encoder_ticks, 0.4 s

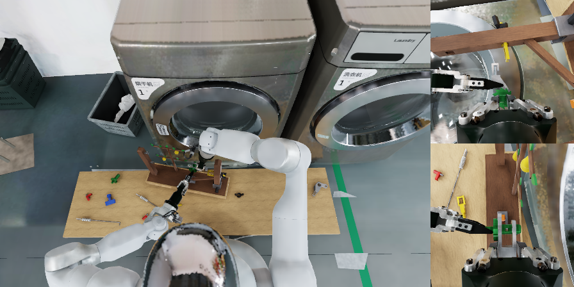R joints 50 86 -111 76 97 -33 -25, 524 50 346, 4 25 -97, 97 -24 -2, 30. L joints 37 -37 48 -100 41 29 -28, 496 82 341, 87 -49 -7, 0 14 -99, 12. Camera 41 -41 1491, 47 1 -88, -3 -100 -2
2620,3022,783,2916,3155,1671,1759,30,2466,1629,2590,910,2520,2377,1733,12

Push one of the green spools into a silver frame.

2620,3022,784,2921,3157,1671,1760,0,2500,1634,2551,902,2542,2365,1751,26
